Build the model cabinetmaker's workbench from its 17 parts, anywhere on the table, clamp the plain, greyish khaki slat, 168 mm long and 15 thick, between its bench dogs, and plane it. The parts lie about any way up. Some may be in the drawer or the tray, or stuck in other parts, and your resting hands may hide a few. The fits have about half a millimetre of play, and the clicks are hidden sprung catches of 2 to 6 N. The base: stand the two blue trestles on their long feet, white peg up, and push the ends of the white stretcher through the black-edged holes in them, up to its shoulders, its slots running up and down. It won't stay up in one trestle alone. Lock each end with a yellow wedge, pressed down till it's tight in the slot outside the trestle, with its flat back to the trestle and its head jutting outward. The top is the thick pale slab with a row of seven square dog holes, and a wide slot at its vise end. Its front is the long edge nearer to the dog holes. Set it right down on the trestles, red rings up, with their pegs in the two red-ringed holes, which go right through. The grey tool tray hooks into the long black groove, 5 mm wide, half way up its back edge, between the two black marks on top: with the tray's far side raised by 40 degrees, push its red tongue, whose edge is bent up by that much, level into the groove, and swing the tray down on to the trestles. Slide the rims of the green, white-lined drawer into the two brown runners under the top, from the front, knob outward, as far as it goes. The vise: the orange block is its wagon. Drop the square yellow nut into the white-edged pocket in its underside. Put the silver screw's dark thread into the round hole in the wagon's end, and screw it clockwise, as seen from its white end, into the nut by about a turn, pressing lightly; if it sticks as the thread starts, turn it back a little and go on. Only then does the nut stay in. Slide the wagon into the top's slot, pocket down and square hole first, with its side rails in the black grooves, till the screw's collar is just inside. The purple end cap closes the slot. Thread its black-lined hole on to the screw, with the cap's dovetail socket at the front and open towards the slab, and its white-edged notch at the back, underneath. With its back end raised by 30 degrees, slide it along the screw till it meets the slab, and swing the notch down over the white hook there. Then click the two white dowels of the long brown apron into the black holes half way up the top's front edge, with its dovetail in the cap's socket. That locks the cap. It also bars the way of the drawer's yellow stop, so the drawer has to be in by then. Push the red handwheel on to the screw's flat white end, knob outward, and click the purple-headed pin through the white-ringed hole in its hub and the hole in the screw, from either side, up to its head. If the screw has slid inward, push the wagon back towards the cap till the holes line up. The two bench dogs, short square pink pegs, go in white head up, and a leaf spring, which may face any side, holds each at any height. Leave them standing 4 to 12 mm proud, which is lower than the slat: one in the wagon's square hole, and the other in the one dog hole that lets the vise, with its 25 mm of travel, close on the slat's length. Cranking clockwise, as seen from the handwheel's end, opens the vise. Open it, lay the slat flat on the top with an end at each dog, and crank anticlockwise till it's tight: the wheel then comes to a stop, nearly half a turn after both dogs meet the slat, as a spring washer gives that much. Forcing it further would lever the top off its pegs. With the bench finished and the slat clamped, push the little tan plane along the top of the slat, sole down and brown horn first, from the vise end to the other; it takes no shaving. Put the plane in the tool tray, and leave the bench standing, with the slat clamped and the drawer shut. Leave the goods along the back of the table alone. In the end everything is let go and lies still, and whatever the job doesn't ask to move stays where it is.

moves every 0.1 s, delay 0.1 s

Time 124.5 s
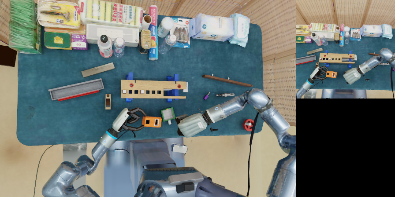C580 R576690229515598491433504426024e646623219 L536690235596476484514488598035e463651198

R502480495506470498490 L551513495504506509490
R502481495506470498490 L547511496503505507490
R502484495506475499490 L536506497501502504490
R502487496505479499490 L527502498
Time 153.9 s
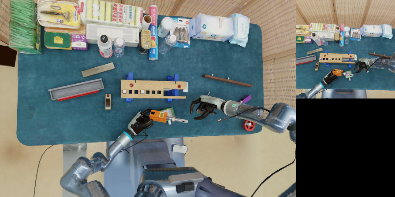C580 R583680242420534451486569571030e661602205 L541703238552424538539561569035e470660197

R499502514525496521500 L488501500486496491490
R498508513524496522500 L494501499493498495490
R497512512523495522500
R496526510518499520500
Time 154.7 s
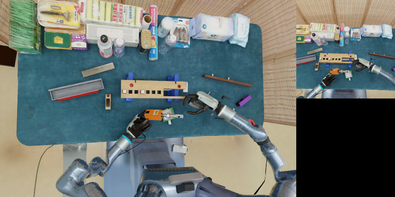C580 R578695246412519456457511590030e669649177 L538703238544425549541565563035e468659196

R478489492
R490492497e504492505
R499499499503499498500e499502498
hold
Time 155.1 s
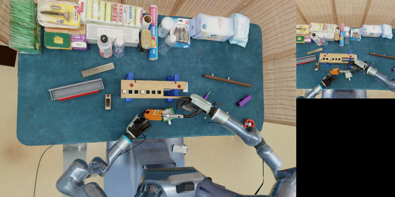C580 R572692244412518456457511590031e669649178 L538703238544425549541565563035e468659196

hold
hold
hold
R492493494501503504500
R484487489502505507500
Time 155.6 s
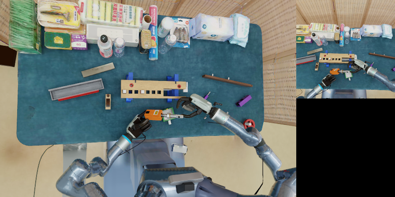C580 R571691244411516458459509591031e668651176 L538703238544425549541565563035e468659196

R481487488502503504500
R483488492
R486491495503499498500
R488492496
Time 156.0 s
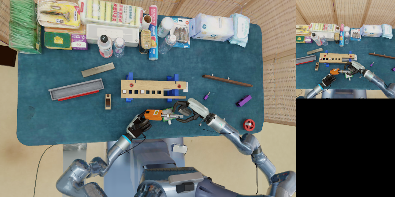C580 R564686240409512461461507592031e665655171 L538703238544425549541565563035e468659196

R494496498
hold
hold
hold
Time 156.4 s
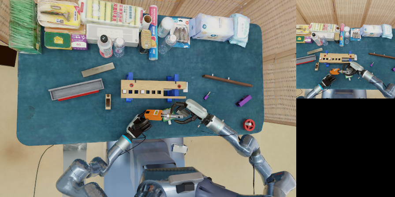C580 R562685239409513460461506592031e663658170 L538703238544425549541565563035e468659196

R501500501500500499466
R501500501500500499466
R500500500500500500492
R500500500500500500492
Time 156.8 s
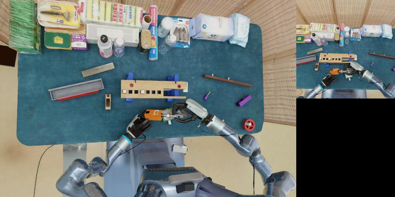C580 R562685239409514460461507592013e662659171 L538703238544425549541565563035e468659196

R500500500500500500492
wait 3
R498499501493504497492 L500500500502499500490
R497497501487508495492 L500500500504497500490
R496496502479511491492 L501501501506495500490
R496497504471514489492 L501501501509493500490
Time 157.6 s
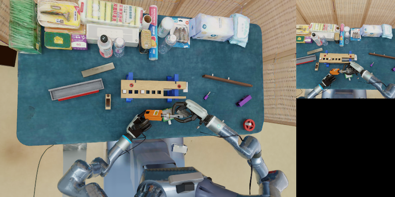C580 R561683240406510469473528592013e657662176 L538704238543422546539562568035e470662193

R498499502477512492492e490489553 L500500501508494499490
R500501500485509496492e497488531 L501500501506496499490
R502503499493504498493 L501499501503498500490
R501502499
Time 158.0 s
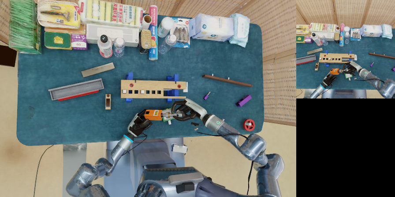C580 R560683241403510480488551585012e652661190 L539704238540419542534556575035e473667189

R501502498
R501502498
R501502499
R501502499
R501502498
R500502499
R500501499
R501502499492506501493
R501503500484511502493
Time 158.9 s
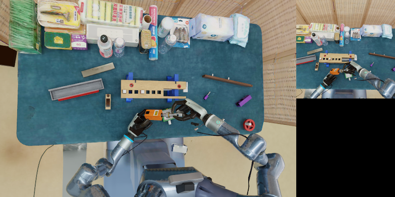C580 R561683241402508483490555583012e651660193 L539704238541419542534556575035e473667189

R501503500475519503493
R501503500468525504493
R501503500466526503493e485487530
R500503501464525502493e485483530
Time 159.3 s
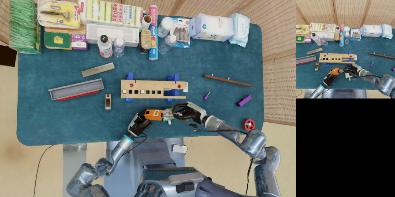C580 R561684242401502516510585551012e645658201 L538704238540419542534556576035e473667189

R500502500464523501493
R500502500463524502493
R500502500463524502493
R500503500463524502493e491485516
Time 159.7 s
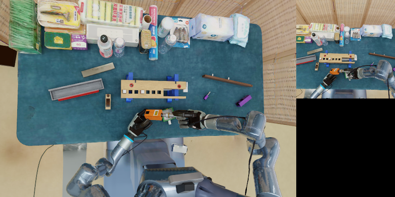C580 R562685242413518545518598494012e639652211 L538704238540418542534556576035e473667189

R499503500463525502493e495484513
R500501500463525502493
R499501499464525502493
R499501499464525503493
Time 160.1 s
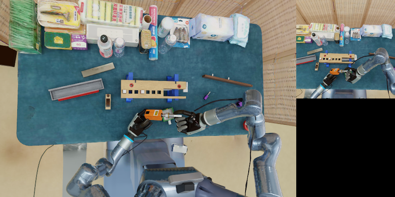C580 R563687242430543557506583445010e636648215 L538704238540418542534556576035e473667189

R498501498471519503500e498495504
R497500497478514503500e501494503
R496498498489507502500
R496497499497502501500
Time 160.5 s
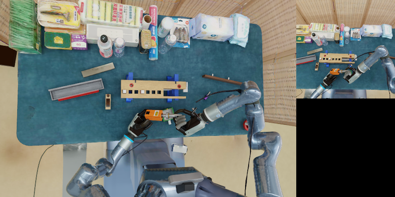C580 R563688242444564554487557419006e635647217 L539703238540418541535555576035e473667189

R496497499
R496497499
R496498499
R496498500
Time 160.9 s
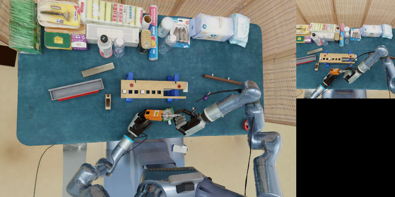C580 R563688242445564554487557419006e635646217 L538703238540418541534555576035e473667189

R496498500
R496498499
R495495496501500501535
R495493493502502501535
R495494494501501501519
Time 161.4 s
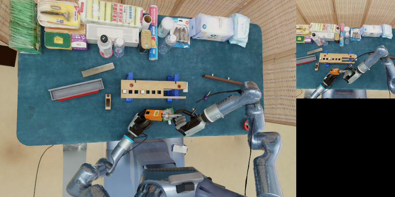C580 R563687241445564554487557419019e635647216 L539703238540418541534555576035e473667189

R497499500501501501506
R498500502e504496501
R498500502e504496501
R500499503
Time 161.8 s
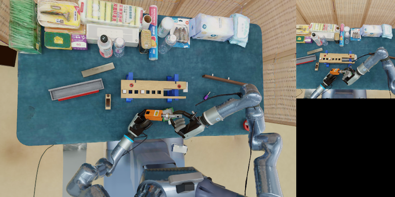C580 R562686239445563555486557419029e637647215 L539704238540418542534556576035e473667189

R500499503
hold
hold
hold
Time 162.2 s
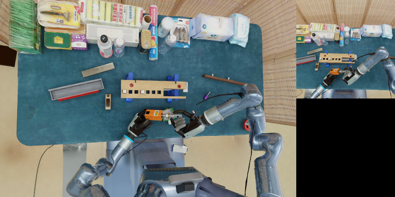C580 R562686240445563555485558420029e637647215 L539704238540419542534556576035e473667189

hold
hold
hold
R501503501500499503500
R501505501500499506500
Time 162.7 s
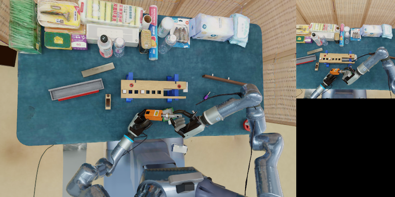C580 R562686240444562555485558420029e637647215 L539704238540419542534556576035e473667189

R501506500499500505500
R500504499499500504500
hold
Re502497501
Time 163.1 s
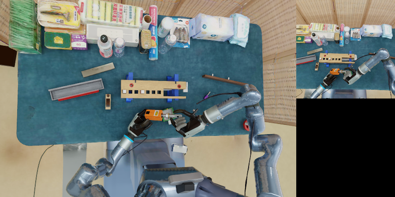C580 R562688240440559554482556419029e638649214 L539704238540419542534556576035e473667189

Re502497501
hold
hold
hold
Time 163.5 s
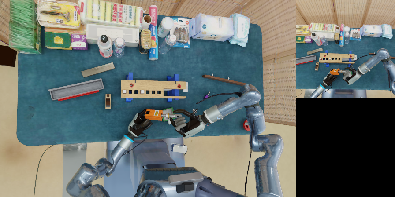C580 R562688240440558555481556419029e639649214 L539704238540419542534556576035e473667189

hold
R500500500500499500467
R500500500500500500467
R500500500500500500488
R500500500500500500488
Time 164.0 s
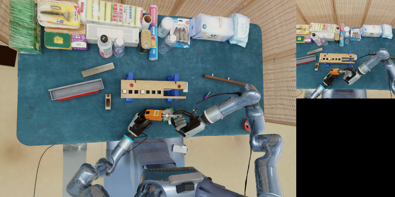C580 R562688240440558554482556419017e638648214 L539704238540419542534556576035e473667189

R500500500500500500488
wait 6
R499500500492504500490
R499499499485509500490
R498498498476515500490
R497498498469519500490
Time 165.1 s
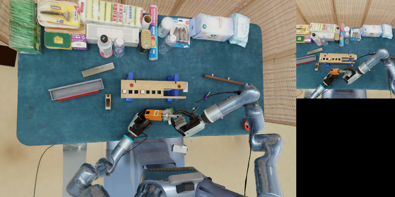C580 R562687240446567550474543414017e638649214 L539704238540419542534556576035e473667189

R497498499466521502490
R497499499466521503490
R497499499467522504490
R497499500467522504490
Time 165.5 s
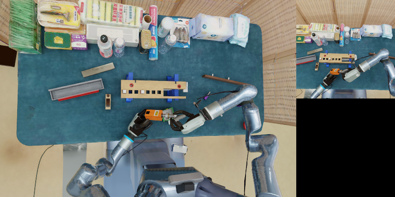C580 R562687239459588522443494418017e637653211 L539704238540419542534556576035e473667189

R497499500467522504490e508517481
R497499501467522504490
R498499501468523504490
R498499501468523503490
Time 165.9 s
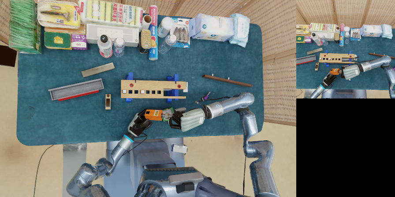C580 R561687239459591494424462447017e640659204 L539704238540419542534556576035e473667189

R498499502475518503490
R498500502483513502490
R498500502491507501490e507503489
R499500502498503501490e506499497
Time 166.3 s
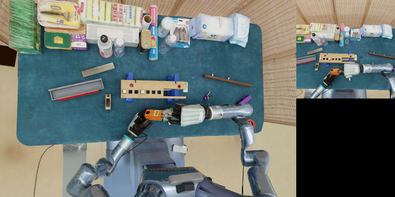C580 R560687239453584474417447482017e642666194 L538704238540419542534556576035e473667189

hold
hold
hold
hold
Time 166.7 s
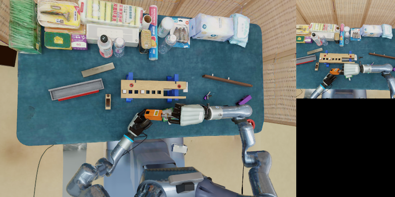C580 R560687238452584473417447482017e643666192 L538704238540419542534556576035e473667189

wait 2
R500500502493504500490
R499500502486509501490
R499500502476515502490
R498501502468519502490e512505471
R498501501467520502490e516502469
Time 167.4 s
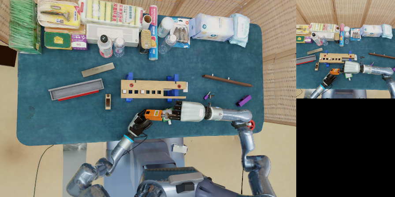C580 R560687239444570456418445518017e646668184 L538704238540419542534556576035e473667189

R499501501468521502490
R499501501469521502490
R499501501469521501490
R499501501469521501490e535473492
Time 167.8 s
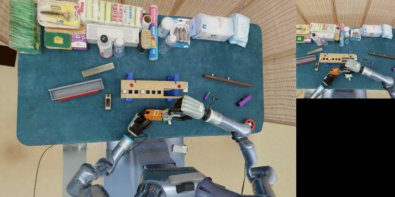C580 R560686240428546448431461561017e653666176 L538704238540419542534556576035e473667189

R500502500470521500490e547449517
R498502498472518500490
R502502500485511498490
R505503499480513498490 L502500498
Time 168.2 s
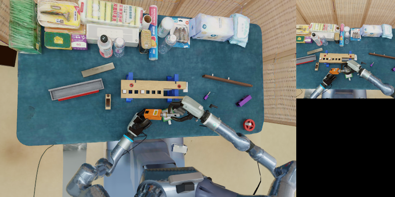C580 R559686240414523455452492588017e667646184 L538704239540419542534556576035e473667189

R502503499477514500490
R502503500480512500490
R500502499489506501490
R500501498497501500490
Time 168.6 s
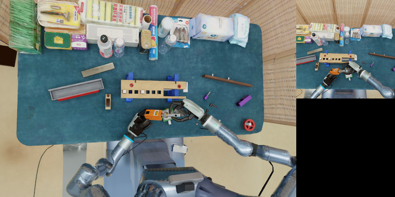C580 R559687240407512466468517593017e667628201 L538704238540419542534556576035e473667189

R500501498
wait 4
R499501499494504501490
R499501499488509501490
R499500499480516502490
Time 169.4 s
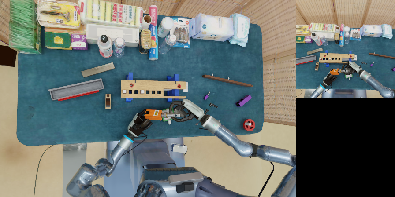C580 R560687240405509470472522593016e665625203 L538704238540419542534556576035e473667189

R499499499474521503490
R500500499471521502490
R499499499470520501490e422407546
R500499499479513499490e416413529
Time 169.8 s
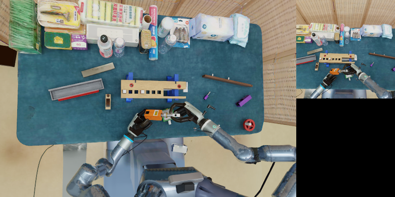C580 R559687240400498498497558582016e653611214 L538704238540418542534556576035e473667189

R500499499483509498490e431436509
R499499499493502498490
hold
R499500498
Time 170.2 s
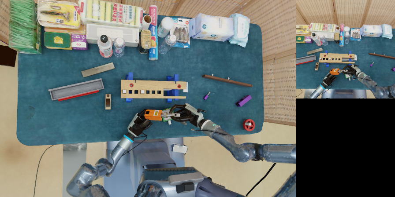C580 R559687240400500510507572569016e631589220 L538704238540418542534556576035e473667189

R499500498
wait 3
R499500499500500500529
R499500499500500500529
R499500499499500500517
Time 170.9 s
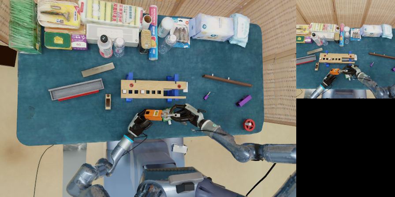C580 R559687240400500510507572569031e631589220 L539704238540419542534556576035e473667189

R500500501500500500505
hold
hold
hold
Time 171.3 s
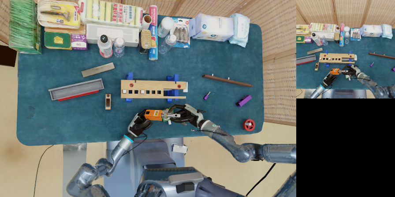C580 R559687240400500510506572569032e631589220 L539704238540419542534556576035e473667189

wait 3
Re493496500
Re493496500
hold
hold
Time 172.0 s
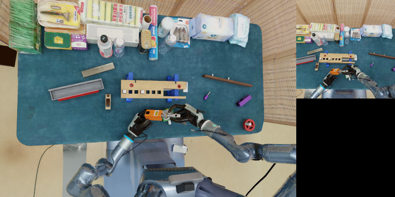C580 R559687240400500509506572569032e630588220 L539704238540419542534556576035e473667189

hold
hold
hold
hold
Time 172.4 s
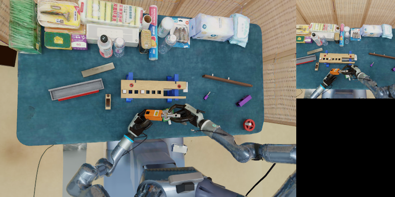C580 R559687240400500510507572569032e630588220 L539704238540419542534556576035e473667189

hold
hold
R508495504
R515490509
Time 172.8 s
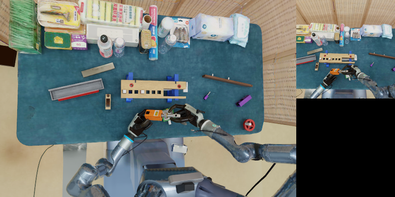C580 R559687240400500509506572569033e631587219 L539704238540419542534556576035e473667189

R529480512
R538472511e532469465
R544466507e537468453
R546465502
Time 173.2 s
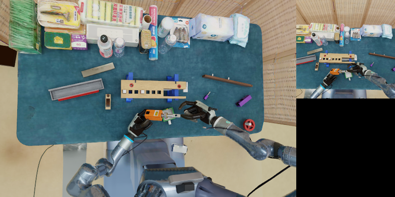C580 R571678244401499510506573569033e642580209 L539704238540419542534556576035e473667189

R544466501
R542469501
R532477500
R524484500
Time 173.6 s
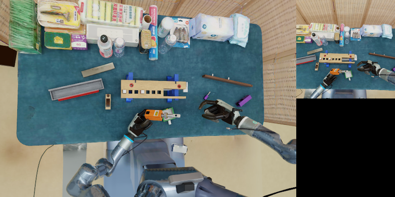C580 R589664245400499509506572569033e658575187 L539704238540419542534556576035e473667189

R511492500
R504497500
hold
hold
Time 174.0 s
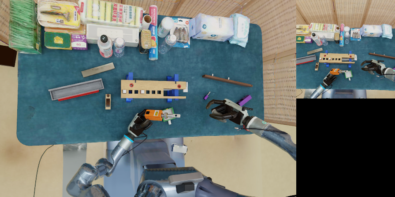C580 R592662245400500510506572569033e661575182 L539704238540419542534556576035e473667189

hold
R500501499e500500500
R499502497500498500500e501502501
R497504494500496500500e503504502
R495506493499495500500e505507504
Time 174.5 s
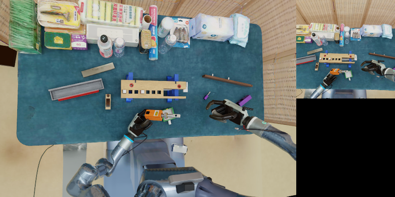C580 R591663243400500507505572570033e662576182 L539704238540419542534556576035e473667189

R494509490500492500500e506510505
R493510487502490500500e508512505
R492510486501491501500e509515504
R491511484502488501500e510517504
